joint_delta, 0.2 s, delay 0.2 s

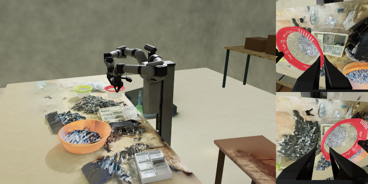R joints -60 73 -43 -137 -1 -38 -81, 341 -73 219, -1 22 -98, 1 98 22, 39. L joints -71 73 -57 -132 -6 -41 -73, 342 79 210, 0 -22 -98, -1 98 -22, 9. Torso joints 600. Base. Camera 763 1768 834, -31 -89 -34, -94 33 0

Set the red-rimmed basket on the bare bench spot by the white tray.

R484502506507539490486501 L500500500500502500501491 B500500500
